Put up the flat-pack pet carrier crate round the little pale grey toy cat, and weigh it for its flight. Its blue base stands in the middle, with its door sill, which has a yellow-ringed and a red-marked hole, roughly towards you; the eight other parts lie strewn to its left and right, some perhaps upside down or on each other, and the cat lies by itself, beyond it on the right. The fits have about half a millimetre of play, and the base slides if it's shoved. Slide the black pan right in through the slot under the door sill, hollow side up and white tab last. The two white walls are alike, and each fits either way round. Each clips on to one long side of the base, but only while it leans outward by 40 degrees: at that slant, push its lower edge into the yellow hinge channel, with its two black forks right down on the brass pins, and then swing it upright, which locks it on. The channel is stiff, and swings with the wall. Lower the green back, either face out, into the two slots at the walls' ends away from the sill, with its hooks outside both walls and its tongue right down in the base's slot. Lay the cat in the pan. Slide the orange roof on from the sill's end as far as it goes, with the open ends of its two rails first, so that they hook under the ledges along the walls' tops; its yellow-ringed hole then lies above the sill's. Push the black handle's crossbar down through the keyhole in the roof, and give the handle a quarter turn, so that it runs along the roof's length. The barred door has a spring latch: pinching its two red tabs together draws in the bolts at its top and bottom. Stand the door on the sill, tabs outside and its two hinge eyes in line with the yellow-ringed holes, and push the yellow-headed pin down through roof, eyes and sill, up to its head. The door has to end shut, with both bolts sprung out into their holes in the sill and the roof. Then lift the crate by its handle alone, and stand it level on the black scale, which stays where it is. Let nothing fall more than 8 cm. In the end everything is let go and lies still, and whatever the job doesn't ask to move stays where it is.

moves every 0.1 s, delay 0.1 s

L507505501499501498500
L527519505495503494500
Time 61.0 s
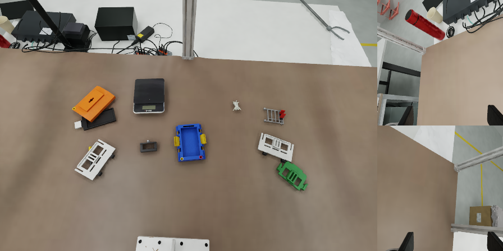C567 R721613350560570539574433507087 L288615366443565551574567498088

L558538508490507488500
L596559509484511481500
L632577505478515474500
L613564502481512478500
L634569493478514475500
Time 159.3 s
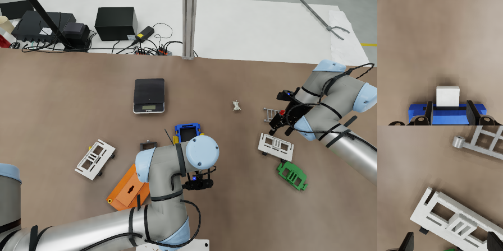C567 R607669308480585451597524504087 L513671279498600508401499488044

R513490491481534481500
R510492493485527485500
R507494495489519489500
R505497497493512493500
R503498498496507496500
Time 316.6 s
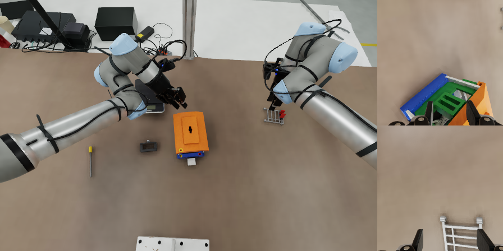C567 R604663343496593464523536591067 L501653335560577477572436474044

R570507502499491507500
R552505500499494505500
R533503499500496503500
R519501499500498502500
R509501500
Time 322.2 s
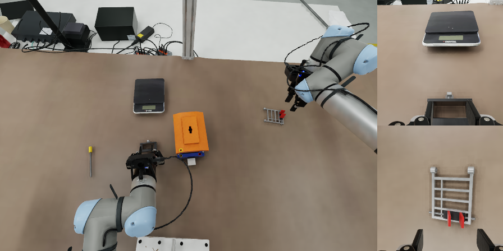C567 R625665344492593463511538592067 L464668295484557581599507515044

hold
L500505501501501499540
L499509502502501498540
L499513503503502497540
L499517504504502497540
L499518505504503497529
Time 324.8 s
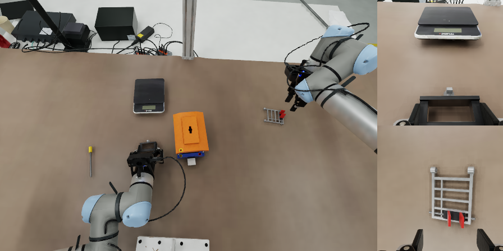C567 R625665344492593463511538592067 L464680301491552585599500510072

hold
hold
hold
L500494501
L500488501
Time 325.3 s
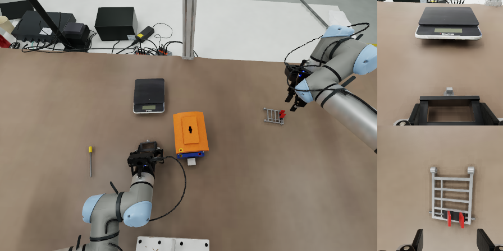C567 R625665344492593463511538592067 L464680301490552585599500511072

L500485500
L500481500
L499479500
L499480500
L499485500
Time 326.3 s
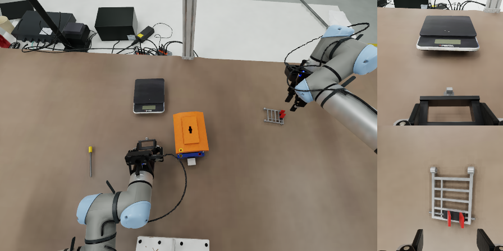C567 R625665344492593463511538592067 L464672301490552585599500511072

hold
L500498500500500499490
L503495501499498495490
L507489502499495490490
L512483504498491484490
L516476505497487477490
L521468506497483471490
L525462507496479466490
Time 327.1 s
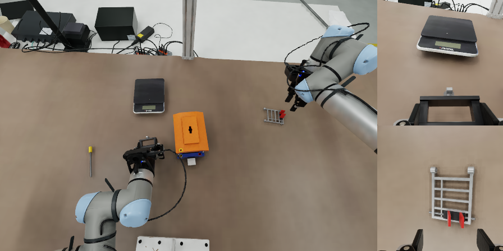C567 R625665344492593463511538592067 L466669302491554583598488518072

L527456507495476462490
L528451507495473459490
L528447506494472457490
L527445505494470456490
L525444503493470456490
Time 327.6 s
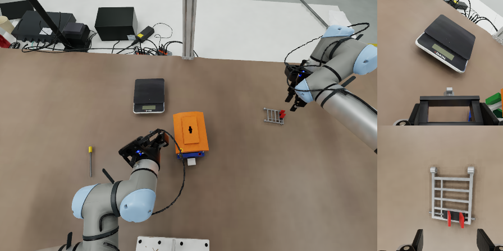C567 R625665344492593463511538592067 L473656304494561579578454542072

L523444502493470458490
L521445501493471460490
L519448500493472463490
L516452499493475466490
L513458499494478471490
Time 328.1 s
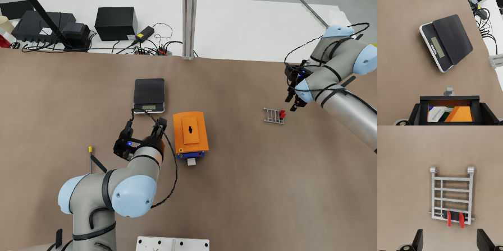C567 R625665344492593463511538592067 L480639305498568573537432564072

L510466498495482476490
L508475499496487483490
L505483499497491489490
L504490500498495494490
L502494500499497497490
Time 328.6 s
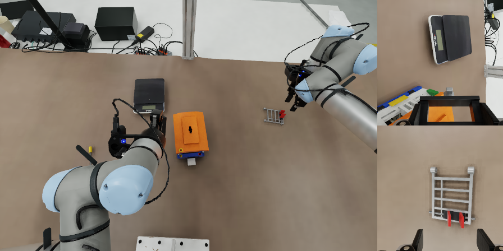C567 R625665344492593463511538592067 L483630305502572570509431571072

L502497500
L502498500
L502499500
hold
hold
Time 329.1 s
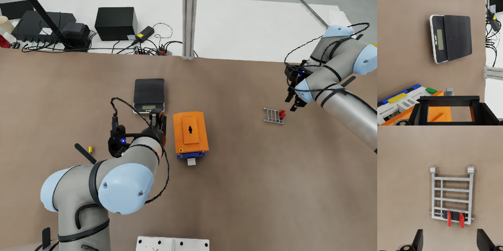C567 R625665344492593463511538592067 L483629305502572569506431572072

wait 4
L501501500500498498490
L503503500499495495490
L506504501498492492490
L509506501497488489490
L511508502497485486490
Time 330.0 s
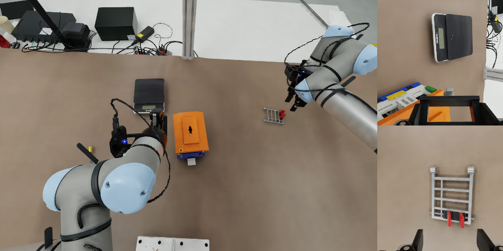C567 R625665344492593463511538592067 L484630305502573569501431573072

L513509503496481484490
L515510503496478482490
L517511503495474480490
L518512503495472478490
L520513504495469476490
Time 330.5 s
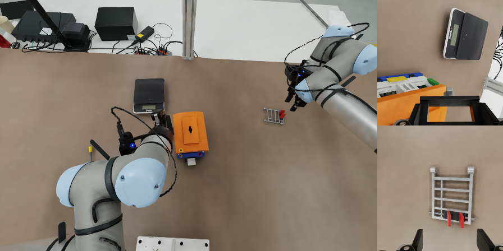C567 R625665344492593463511538592067 L488632305501575566475436573072

L521513504495467475490
L522513504494466475490
L522512504494465475490
L522511504494464475490
L522511504495463475490
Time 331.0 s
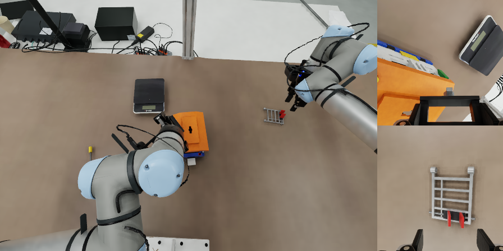C567 R625665344492593463511538592067 L495636306499579562437452561072

L522510503495463475490
L521509503496463476490
L521508503496464477490
L520507503496466479490
L518506503497467480490
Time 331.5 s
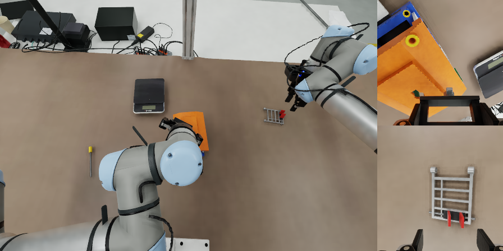C567 R625665344492593463511538592067 L501639307497582557409474532072

L517505502497470482490
L515505502497472484490
L513504502498475486490
L511503502498479488490
L509502501499483491490
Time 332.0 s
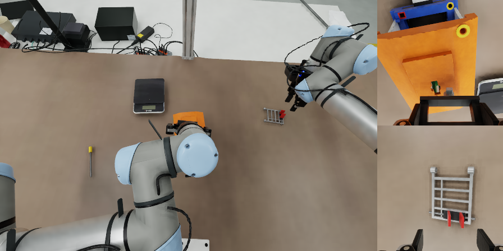C567 R625665344492593463511538592067 L506641308495585553400492503072

L506501501499488493490
L504501501499492496490
L502500501500496497490
hold
hold
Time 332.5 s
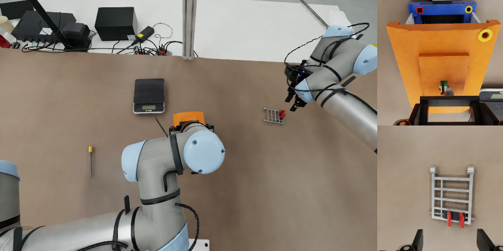C567 R625665344492593463511538592067 L508642308494585552400499490072

hold
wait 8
L501501499
L502503498499500501490
L503504498
L504505498
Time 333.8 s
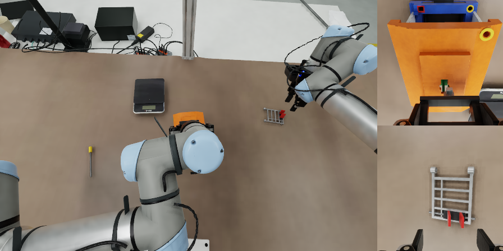C567 R625665344492593463511538592067 L508642308495585552401500490072

L504504497
L503504497
L503504497
L502505497
L502504498
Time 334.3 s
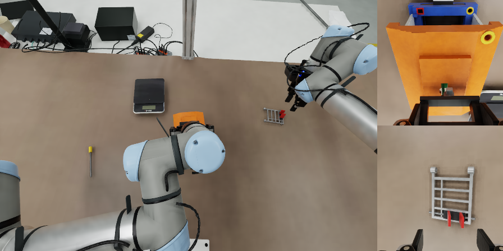C567 R625665344492593463511538592067 L508643308494586551401499490072

L502503498
L502502498
L503502498
L503501498
L503501499
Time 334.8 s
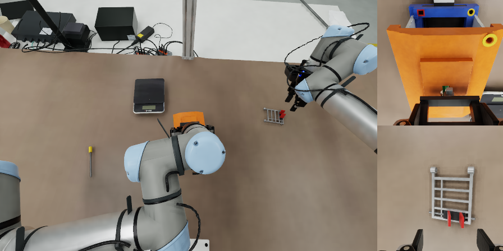C567 R625665344492593463511538592067 L509644308494586551401499490072

L503501499
L503501499
L503501499
L502501499
L500501499
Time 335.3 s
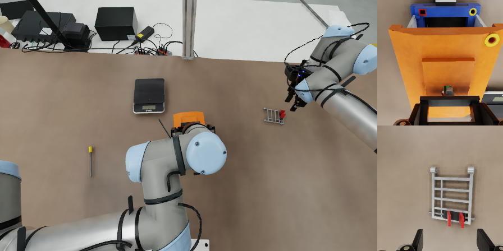C567 R625665344492593463511538592067 L509644308494586552401499490072

L500500501
hold
L500500502
L500500503
L499500504
L499500504
L499500503
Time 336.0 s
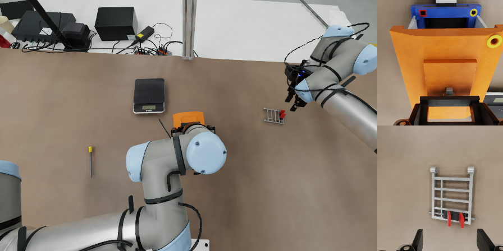C567 R625665344492593463511538592067 L509644308494586551400499490072

L500500502
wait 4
L500500500
L500501500501500501490
L500501499
L500502498
L500502497502500500490
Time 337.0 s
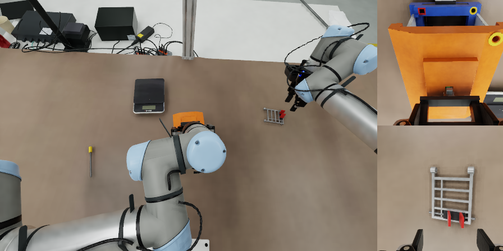C567 R625665344492593463511538592067 L509645309494585552401499490072

L500503497
L500503497504500500490
L499504497506500500490
L499504497507500500490
L499504497508500500490
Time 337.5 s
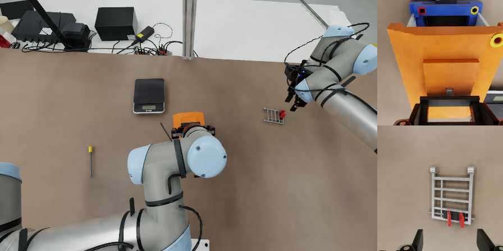C567 R625665344492593463511538592067 L509645308494584554401499490072

L499503498508500500490
L499502498508500500490
L499502498508500500490
L500502498508500500490
L500502498506500500490
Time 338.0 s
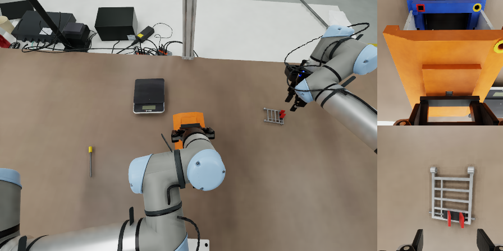C567 R625665344492593463511538592067 L509646308493579561401500490072

L500502498505500500490
L499502499
L499501499
hold
hold
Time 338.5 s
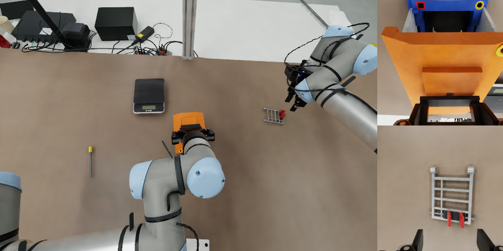C567 R625665344492593463511538592067 L509646308493576565401500490072

hold
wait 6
L500501500500508500490
L499501500500515500490
L499501500500523500490
L499501501500527500490
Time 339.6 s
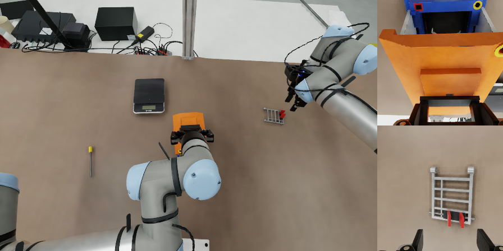C567 R625665344492593463511538592067 L509646307497576565400500495072

L499501502501530500490
L499501502501531501490
L499501502501532501490
L498501502501532501490
L498501501500532501490
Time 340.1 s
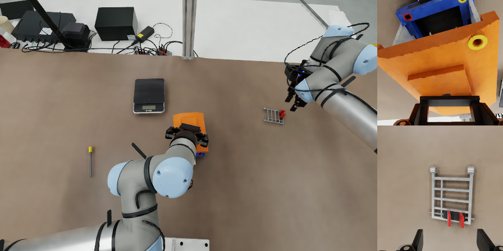C567 R625665344492593463511538592067 L510646307517575564403500526072

L498501501500532501490
L498501501500532501490
L498501502500532501490
L498501502501532501490
L499501502501532501490
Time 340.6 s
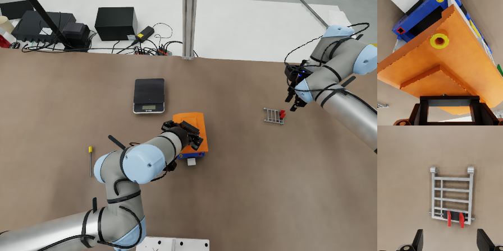C567 R625665344492593463511538592067 L510646307537576554417500556072

L499501502501532500490
L499501502501532500490
L498501502500532500490
L498501502500532501490
L498501502500532501490
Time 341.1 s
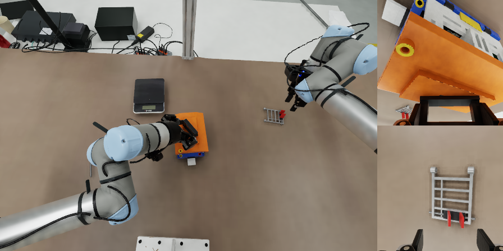C567 R625665344492593463511538592067 L510646307553575539441500580072

L498501502500532501490
L498501502501532501490
L498501502501532501490
L498501502501532501490
L498501503500532501490
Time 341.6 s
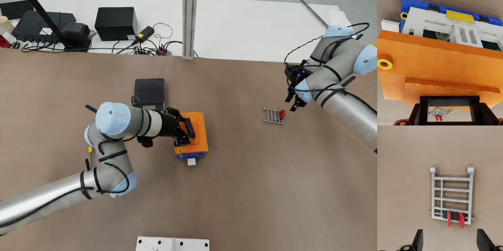C567 R625665344492593463511538592067 L510646307563575520471499596072

L498500503500524500490
L498500503500516500490
L499499503500509500490
L499499503500504500490
L499499504
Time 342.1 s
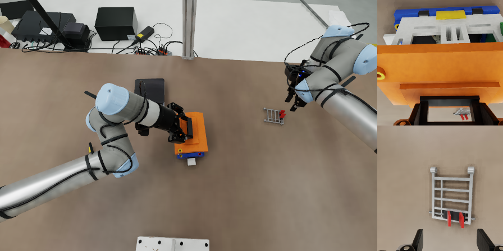C567 R625665344492593463511538592067 L510646307565575505494499600072

L499499505
L499499506
L500499507
L500499506
L500499505
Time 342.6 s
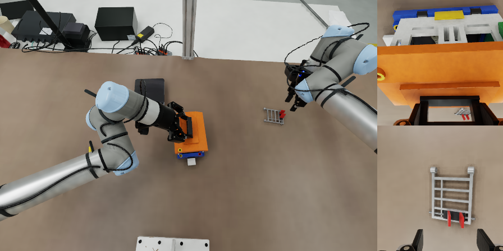C567 R625665344492593463511538592067 L510646308566575504495499600072

L500499505
L499499504
L499499504
L499499504
L500499503
L500499503
L500500503
L500500503
L500500502
L500500502
L500500502
L500500502
L500500502
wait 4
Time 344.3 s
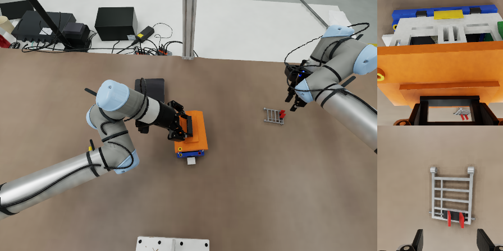C567 R625665344492593463511538592067 L510646309565576504495499600072

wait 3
L500499500500500500516
L499499500500500500516
L496495499500500500516
L492490499500500500516
L488486498500501500513
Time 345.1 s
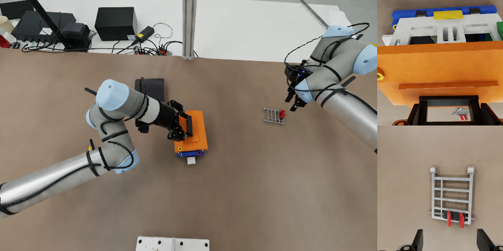C567 R625665344492593463511538592067 L509646309565576505494499600081

L488487497
L487486497
L486485497
L485483497
L487485498
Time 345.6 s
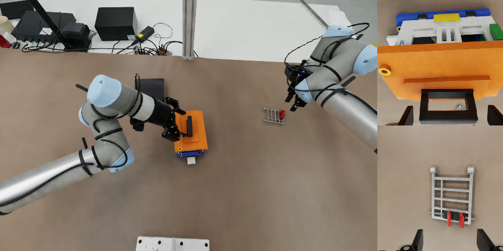C567 R625665344492593463511538592067 L506642309565576504495499600088

L491489498
L494493498
L497497498
L498499498
L499499498
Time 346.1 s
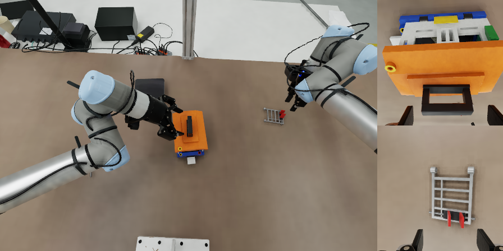C567 R625665344492593463511538592067 L503639309565576504495499600088

L499500498
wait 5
L497501499499499501500
L489506500496495502500
L476514501493489505500
L459523503488481508500
L441531504484474511500
L424537503480466514500
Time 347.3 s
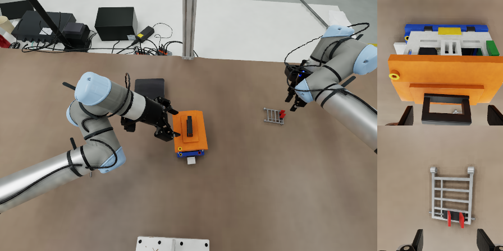C567 R625665344492593463511538592067 L498642309562578505487504599088

L408542501477459516500
L394544499476453518500
L382544495475448519500
L373542491476445520500
L401531491482457516500
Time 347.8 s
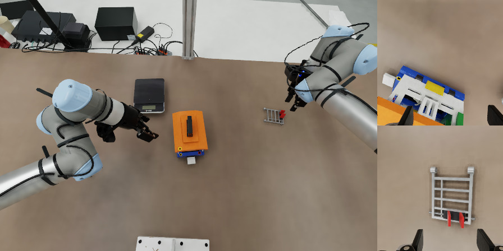C567 R625665344492593463511538592067 L470654309545589508446520581088

L398528488483456516500
L395524484485454516500
L386522480485450518500
L382518476487448519500
L385514474488449519500
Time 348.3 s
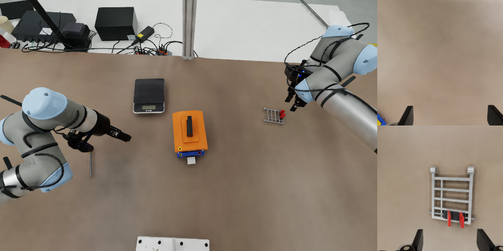C567 R625665344492593463511538592067 L437663304524597507411519541088

L393509473491453518500
L407505475493459516500
L424502478495466513500
L444500483497475510500
L464500489498484506500
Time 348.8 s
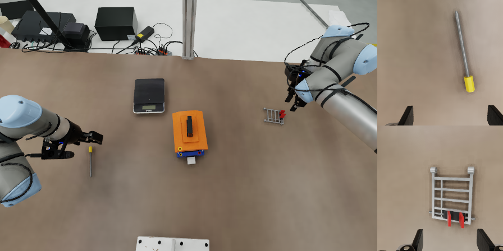C567 R625665344492593463511538592067 L407666297504600504400504494088

L479500494499491504500
L489500497500495502500
L495500499
L498500500
hold
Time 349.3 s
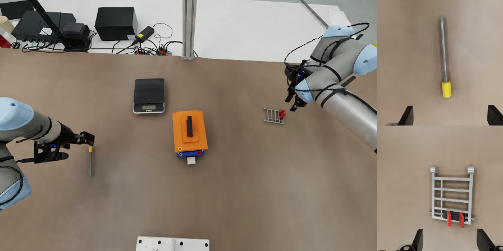C567 R625665344492593463511538592067 L400666295499600503401500484088

hold
hold
R500506500500500500470
R500512499500500500470
R500518499500500500470
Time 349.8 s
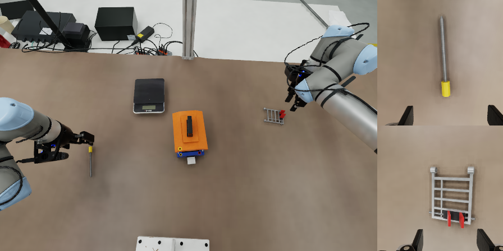C567 R625665344492593463512538592067 L400666295499600504401500483088

R499517499
R498519499500501500477
R498520499500501500493
R498522499
R498519499
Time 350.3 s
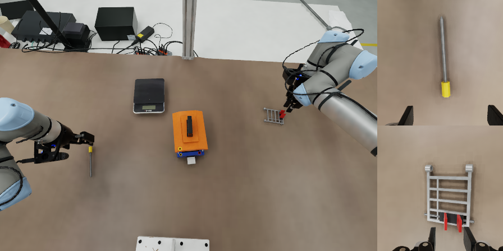C567 R626670344492593463512538592037 L400666295499600504401500483088

R498518497
R497516496
R497516495
R497516494
R498512495
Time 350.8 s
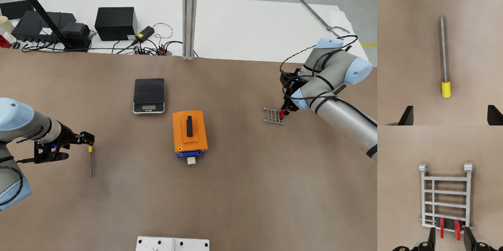C567 R625675343492593463513538592038 L400666295499600504401500483088

R498510496
R499508497
R500507497
R500506497
R500504497499500500462
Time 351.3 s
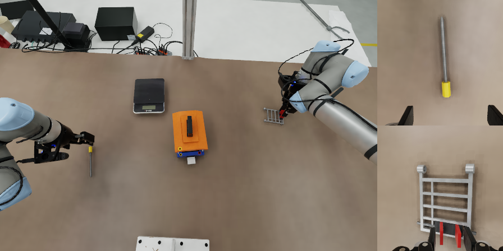C567 R625678342492593463512537592038 L400666295499600504401500483088

R500503498499500500462
R500502498499500500462
R499501499
R498501499500500500470
R498501500500500500484
